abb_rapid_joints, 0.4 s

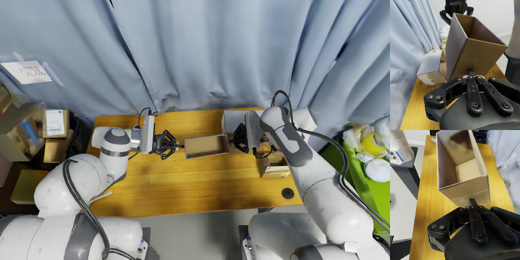R joints -2 -38 2 -159 52 116 58, 353 -151 314, 11 70 -70, 99 -1 15, 0. L joints -3 -27 -4 -161 -82 112 -34, 343 52 303, 6 -92 -38, -97 4 -26, 0. Camera -134 10 1202, 53 -2 -85, -2 -100 0
T_ROB_R: MoveAbsJ [-2.3,-38.2,1.5,-158.9,52.3,115.5,58.5], vmax, fine, tool0;
T_ROB_R: g_MoveTo 0.0;
T_ROB_L: MoveAbsJ [-3.2,-26.6,-3.6,-161.0,-82.0,112.3,-34.3], vmax, fine, tool0;
T_ROB_L: g_MoveTo 0.0;

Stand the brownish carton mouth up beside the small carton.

T_ROB_R: MoveAbsJ [-8.2,-19.7,2.2,-145.0,32.1,103.0,73.5], vmax, fine, tool0;
T_ROB_L: MoveAbsJ [-8.0,-15.5,-17.3,-151.3,-80.7,125.1,-61.6], vmax, fine, tool0;
T_ROB_L: g_MoveTo 0.4;
